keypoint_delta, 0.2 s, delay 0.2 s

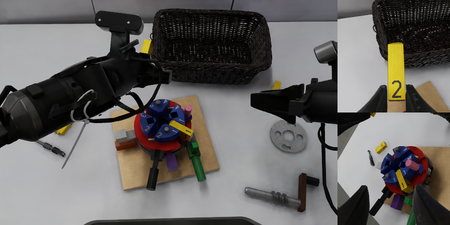R 160 452 285, -82 45 35, 57 63 53, 39. L -46 473 376, 24 65 72, 96 -8 -25, 14. Camera 698, 1 87 50, 100 -1 0

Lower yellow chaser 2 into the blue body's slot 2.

R500500500497497498502503502 L504516455494517484522513481
